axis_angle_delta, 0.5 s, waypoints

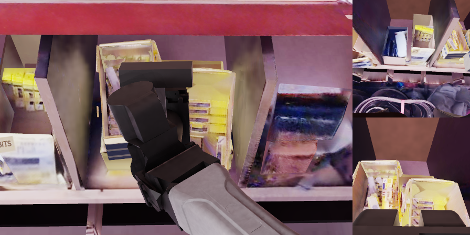R 574 -23 149, 86 -13 -49, -10 -99 9, 3. L 333 247 313, 73 0 -69, 0 -100 0, 73. Camera 153 0 829, 53 -4 -84, -7 -100 1

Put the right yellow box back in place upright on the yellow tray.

right position: 0.3 -0.1 2.2; rotation: 0.10 -0.95 0.28 2.5; gripper: 0.0
left position: 0.0 0.0 0.0; rotation: 0.04 0.98 -0.19 0.1; gripper: 7.4
